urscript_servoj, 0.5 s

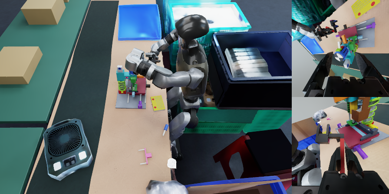R joints 5 -72 23 -4 57 -13 54, 189 -146 75, 29 89 -36, 89 -38 -24, 10. L joints -123 48 -95 33 -19 -82 -58, 257 12 255, -4 -48 -88, 42 79 -45, 56. Camera 260 737 948, -3 -61 -79, -100 5 0
servoj([0.0947, -1.2601, 0.4088, -0.0611, 0.9909, -0.2218, 0.9408]) # right
rq_move(225) # right
servoj([-2.1523, 0.8430, -1.6661, 0.5834, -0.3272, -1.4359, -1.0088]) # left
rq_move(82) # left

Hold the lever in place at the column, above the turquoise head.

servoj([0.1098, -1.2110, 0.4322, -0.1843, 1.0247, -0.1929, 0.8633]) # right
rq_move(255) # right
servoj([-2.0752, 0.9133, -1.6186, 0.5548, -0.3591, -1.4559, -0.9738]) # left
rq_move(100) # left
